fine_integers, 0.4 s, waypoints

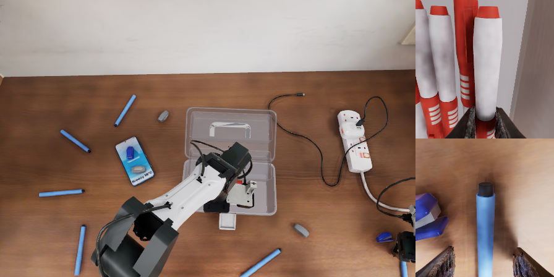R 142 -464 15, -1 2 -100, -19 -98 -2, 44. L 282 37 38, 3 1 -100, -100 5 -3, 14. Camera 58 47 878, 45 1 -89, 0 -100 -2
14235,-46392,1530,-31082,2926,200,4432,28209,3728,3848,-21459,22542,-218,1439

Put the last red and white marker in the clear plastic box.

14238,-46369,1535,-31066,2922,189,4448,28211,3726,3853,-21476,22518,-208,2939
